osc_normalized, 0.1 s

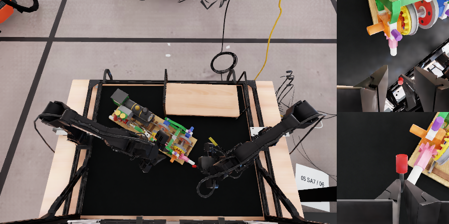R -145 -120 125, 4 61 -79, 100 0 5, 3. L -99 28 173, 7 -65 -75, 71 -50 49, 26. Camera -297 6 1043, 41 1 -91, 1 -100 -1

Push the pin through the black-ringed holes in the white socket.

[0.005, 0.020, 0.010, 0.020, 0.001, 0.007, 1.00, -0.019, -0.022, 0.010, -0.026, -0.001, -0.012, 0.37]
